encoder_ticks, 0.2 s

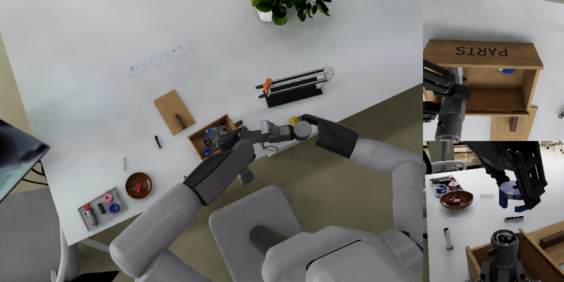R joints 35 43 -64 -86 47 -6 29, 454 19 143, 32 92 -23, 94 -33 -3, 25. L joints -110 25 119 -100 14 0 -64, 491 76 206, 46 7 -88, -18 98 -1, 37. Camera 283 172 1120, 20 -9 -98, -41 -91 0
2445,2539,1322,1069,2587,1979,2383,25,799,2329,3406,913,2213,2044,1318,37

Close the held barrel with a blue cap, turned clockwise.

2461,2513,1317,1116,2577,1952,2423,12,746,2322,3421,884,2182,2037,1330,24
